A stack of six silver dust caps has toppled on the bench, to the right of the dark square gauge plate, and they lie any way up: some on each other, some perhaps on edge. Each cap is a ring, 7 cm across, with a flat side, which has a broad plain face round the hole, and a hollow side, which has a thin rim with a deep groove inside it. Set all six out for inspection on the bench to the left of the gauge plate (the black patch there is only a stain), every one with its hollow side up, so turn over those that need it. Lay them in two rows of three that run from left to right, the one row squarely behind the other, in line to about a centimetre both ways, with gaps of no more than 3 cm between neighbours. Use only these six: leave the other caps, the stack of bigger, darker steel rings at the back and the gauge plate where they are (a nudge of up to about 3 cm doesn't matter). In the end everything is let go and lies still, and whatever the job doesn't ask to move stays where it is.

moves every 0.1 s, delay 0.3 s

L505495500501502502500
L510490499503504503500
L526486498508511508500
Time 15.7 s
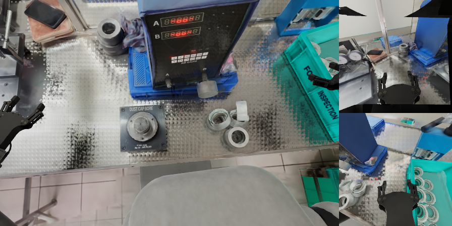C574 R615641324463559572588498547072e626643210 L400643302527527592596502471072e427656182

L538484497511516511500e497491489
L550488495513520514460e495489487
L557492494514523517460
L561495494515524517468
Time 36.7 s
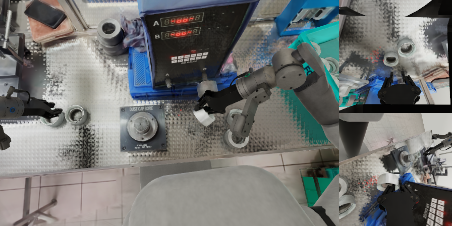C574 R518653294435574482425442530012e624625265 L407667303521594528419501558028e389600204

R504527506526516458490e430398554
R518528510525517463490e429411535
R524527511522515470490e427432519
R529530511516512478490
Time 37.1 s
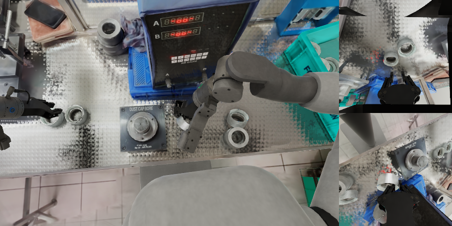C574 R510662292480598506408479534012e604601289 L407667303521594528418501558028e389600204

R532533511512510484490
R523528506506506491490
R511520502501501496490e488495501
R503510501e493492499
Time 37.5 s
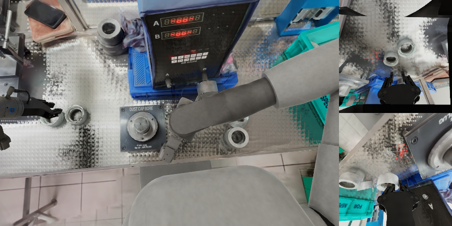C574 R521675297515594531413498549012e583580296 L407667303521594528418501558028e389600204

R502501503
R500499502
hold
hold
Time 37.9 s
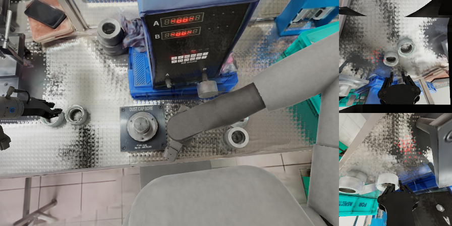C574 R525680297519593532413501549012e578580296 L407667303521594528418501558028e389600204

R499505501
R498511501500500501490
R499516500
R500518500e489500501
R500514500e488494500
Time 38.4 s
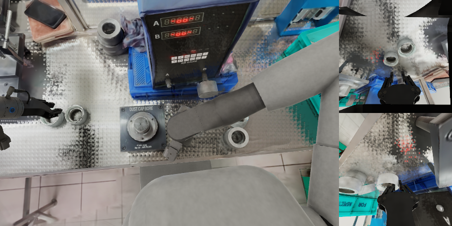C574 R524681297518593532413500549012e578580296 L407667303521594528418501558028e389600204

R501508503
R500504502501501500514
R500502500500501500513
R500501500500500500511
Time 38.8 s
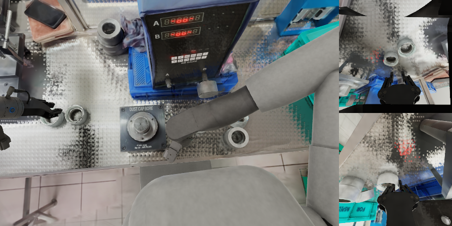C574 R524687297518593532413500549012e575581296 L407667303521594528418501558028e389600204

hold
hold
hold
hold
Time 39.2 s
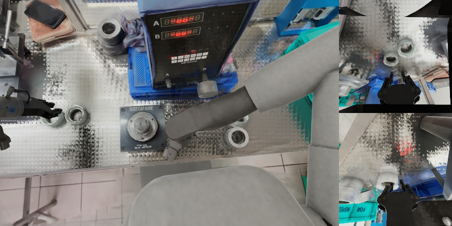C574 R524687297518593532413500550024e575581296 L407667303521594528418501558028e389600204

R499494499
R498488498
R499472496497497502506e510471491
R501460494494494503506e521461485
R509455497488487505505
R518459493481482506500
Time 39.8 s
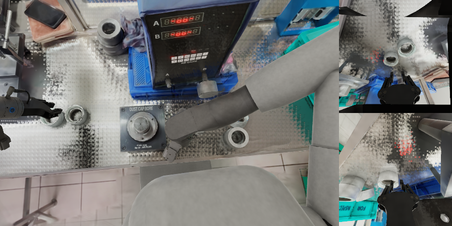C574 R524683295518594529413502548025e579577294 L407667303521594528418501558028e389600204

R527467493477483506500
R529474492477483506500e550492472
R534480491476483506500e540496475
R539483490476484505500
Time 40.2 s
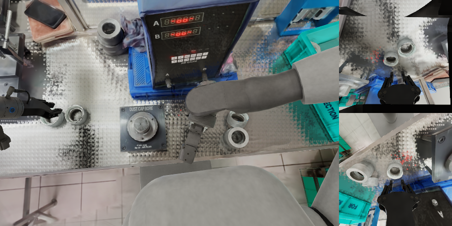C574 R529669292509599510404506528030e594568288 L407667303521594528418501558028e389600204

R539491487479487505500
R537497485482490506500
R525504486488495504500e512501490
R512509492495499502500e501492495
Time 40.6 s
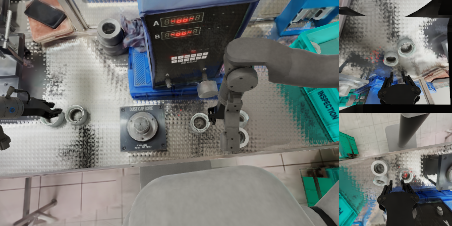C574 R546661286504596473400504498030e611568279 L407667303521594528418501558028e389600204

R505506497
R502502499
hold
hold
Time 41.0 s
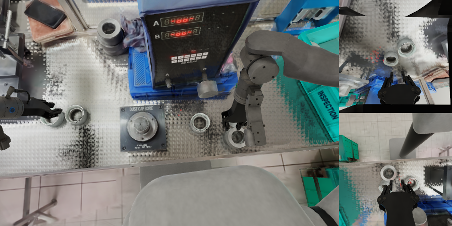C574 R552663282502593463400499493030e616569277 L407667303521594528418501558028e389600204

R501505497
R501511494
R502522489
R502530486e499510507
R502527485e498510507
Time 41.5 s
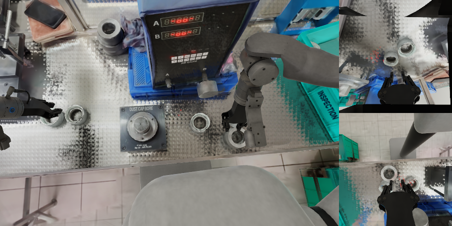C574 R553665282502593464400499492030e616570277 L407667303521594528418501558028e389600204

R502521488
R501514493
R500510494
R500505497499500499471
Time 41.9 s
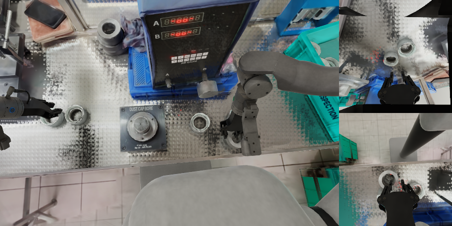C574 R553676278502593464400499493030e616573278 L407667303521594528418501558028e389600204

R500502498499500499471
R500500500500500500481e502504500
R500500500500500500489e503505499
R500500500500500500489
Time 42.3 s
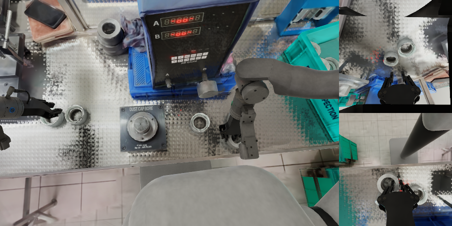C574 R553678276503593463400500492012e615575279 L407667303521594528418501558028e389600204

R500500500500501500489
R500494501 L506498499499500496500
R500488501 L512496498498500493500
R495472504501500504490 L526490497496499486500
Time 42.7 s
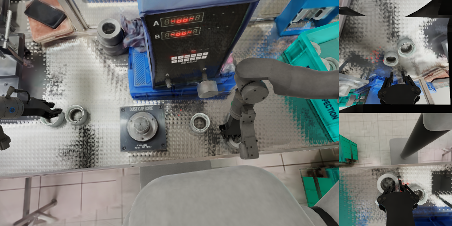C574 R554678276503593463400500492012e616575279 L407667303521594528418501558028e389600204

R489460508502500508490 L539485496494499479500
R474456516504502519490 L549481495492499473500
R462458520504504528490 L554480494490498470500
R458464520504505532490 L556481492490498470500
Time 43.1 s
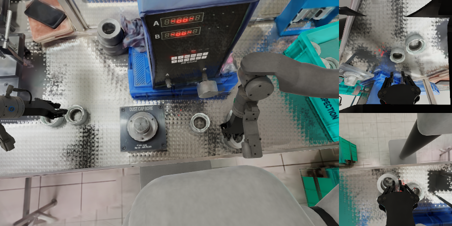C574 R552668277498593462400495494012e620574275 L418663301540589524420521557028e388600206

R458469520504505532490 L555482491490498470500
R459474517503505532490 L555482492489499470500
R459475516503505532490 L556483492489499469500
R459477514503505532490 L556483491489498469500
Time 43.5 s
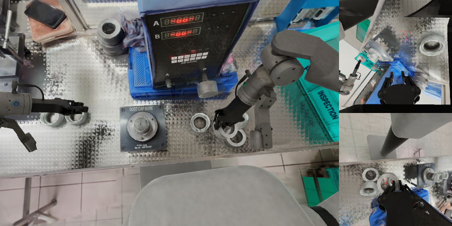C574 R534654283457584467411454498012e628578267 L442653299575564517438560550028e388600209

R459477513503504532490e507533498 L556485489489499470500
R460477511502504532490e503534502 L552486490490500473500
R460477511501505532490 L546488491491500476500e502515514
R460478510501505532490 L532493493493500483500e501515509
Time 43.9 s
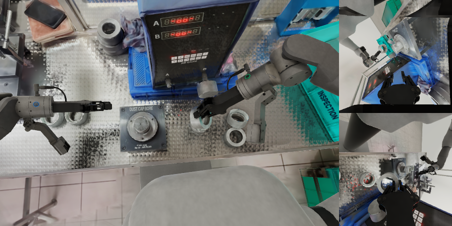C574 R517644289422557474442419499012e632588265 L465643298596525513471587540028e388602214

R460477509502504532490 L521497494495500489500
R465478506502503528490 L510500497497500495500
R469478505501503524490 L504500499
R479482502500503516490e489524510
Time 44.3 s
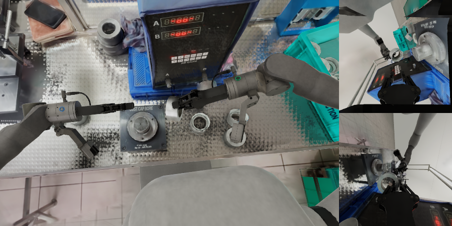C574 R500633293403515480485401499012e630599269 L478639296599501513495595532028e388605218

R487486500500502510490e494518504
R495491500500501505490
R498496499
R500498501
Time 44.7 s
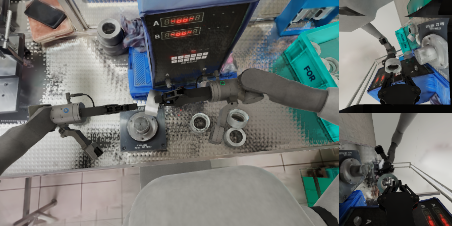C574 R491627294402492483508400499012e625607274 L479639295599500512496595531028e388606218

R500498501
R500498501
R500498501
hold
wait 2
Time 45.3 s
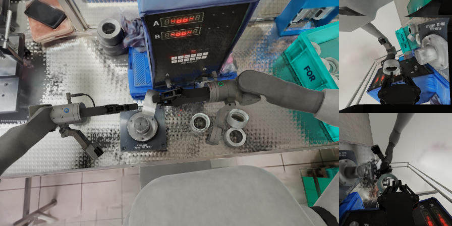C574 R490626294402489484511401499012e625608274 L479639295599500512496595531028e388606219

hold
L508502503
L517503506501500501500
L524502506
L526500505500502500500
L521499503
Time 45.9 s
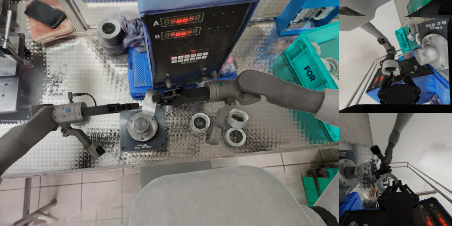C574 R490625294402489484511401499012e625608274 L481640297599500513496595531028e389607220

L514498501
L506499500501500500472
L502499500501500500472
L501499500501500500483
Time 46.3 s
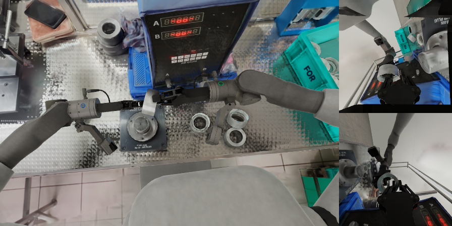C574 R490625294402489484511401499012e625608274 L490640299599501511496595531028e389610225

L500500500501500500491
L500500500501500500491
L500500500500500500491
hold
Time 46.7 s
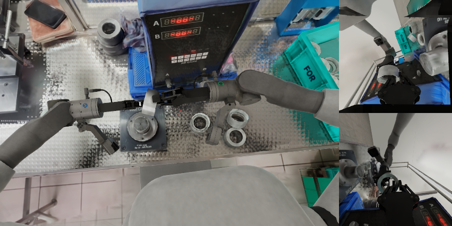C574 R490626294402489484511401499012e625608274 L491640299599501511496595531010e390610226

hold
R500499500500500500514
R500499500500500500514
R500500500500500500512
R500502499
R500502499
